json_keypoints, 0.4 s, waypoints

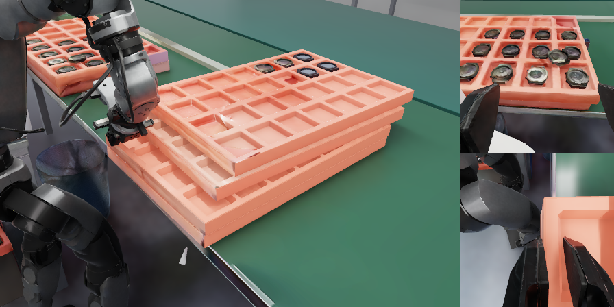R 67 -257 58, 21 61 -76, 95 -32 0, 15. L 164 216 164, 93 -24 -27, -25 -97 -1, 80. Camera -396 -799 460, 72 44 -53, 53 -85 1
{"right": {"points": [42.1, -330.6, 150.0, 50.5, -251.6, 58.3, 84.1, -263.0, 58.4]}, "left": {"points": [51.7, 244.7, 196.2, 151.2, 167.9, 163.2, 176.1, 264.5, 164.1]}}

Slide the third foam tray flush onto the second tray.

{"right": {"points": [41.3, -329.9, 160.1, 44.1, -249.7, 67.9, 88.5, -264.7, 68.0]}, "left": {"points": [51.8, 244.7, 196.2, 151.2, 167.8, 163.3, 176.2, 264.4, 164.2]}}
